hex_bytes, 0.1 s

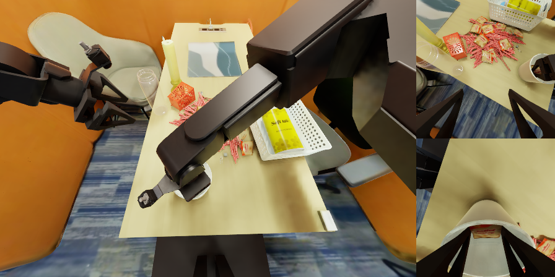R -45 380 85, 0 100 -1, -61 1 79, 54. L -207 257 238, 54 79 30, 49 -1 -87, 82. Base. Camera 443, 1 86 51, 100 -1 0

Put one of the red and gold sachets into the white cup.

7E880F8097F77FA8145318008008008008008002F3800800800
